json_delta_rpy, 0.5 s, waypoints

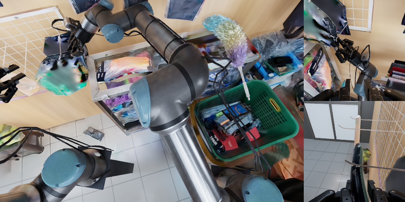R 489 493 154, -41 67 -62, 86 52 0, 33. L 265 500 333, 87 -38 -30, 35 5 94, 29. Camera 37 1 757, 38 9 -92, 14 -99 -4

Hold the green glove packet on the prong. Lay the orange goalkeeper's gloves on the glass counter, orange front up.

{"right": {"position": {"x": -4.0, "y": -0.5, "z": 46.0}, "rotation": {"roll": 6.2, "pitch": 3.4, "yaw": 0.2}, "grip": 0.42}, "left": {"position": {"x": 0.4, "y": -0.4, "z": -0.1}, "rotation": {"roll": -0.2, "pitch": -0.4, "yaw": 0.0}}}
